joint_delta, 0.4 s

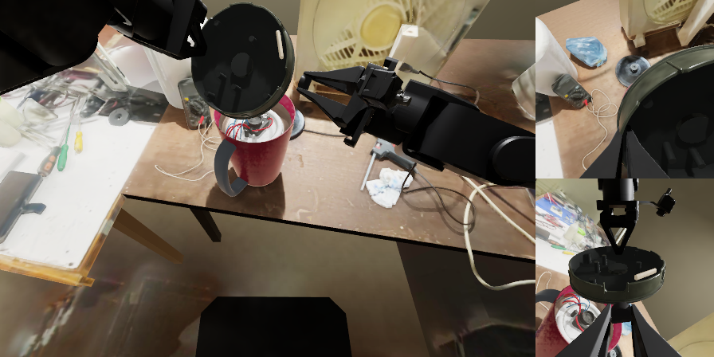R joints -61 50 88 -126 -22 -18 8, 489 -30 323, 52 85 0, 65 -40 64, 19. L joints 73 -45 -70 122 71 44 -68, 568 128 328, 56 -32 -77, -50 -87 0, 3. Torso joints 14. Base. Camera 217 24 534, 51 0 -86, 0 -100 0

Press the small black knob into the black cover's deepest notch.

R500481499504500499509481 L500500500500500500500497 B500500500
